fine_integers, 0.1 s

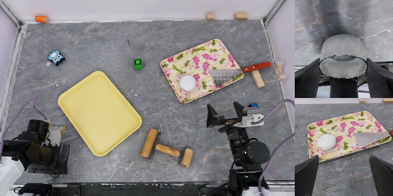R 291 -281 138, 99 13 -2, 13 -99 -6, 85. L 94 300 26, 0 -1 -100, -7 -100 1, 69. Camera 64 -39 817, 35 2 -94, 0 -100 -2
29087,-28116,13751,-21489,-774,-21086,8460,9377,29998,2648,31323,-1063,-71,6905

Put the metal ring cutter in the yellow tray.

29094,-28112,13777,-21479,-776,-21095,8460,9448,29967,3734,31341,-1023,-70,2784
